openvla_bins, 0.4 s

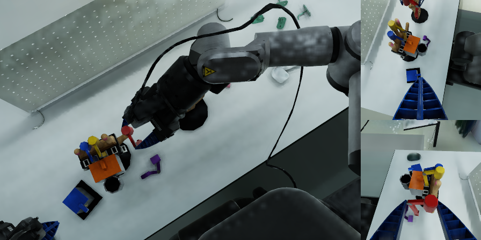R -110 36 804, -63 57 53, -59 -79 16, 53. L -263 221 704, 39 -24 89, 73 67 -14, 0. Camera 1055, 0 -20 -98

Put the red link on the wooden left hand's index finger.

89 133 123 114 104 130 122 128 128 128 128 128 128 0
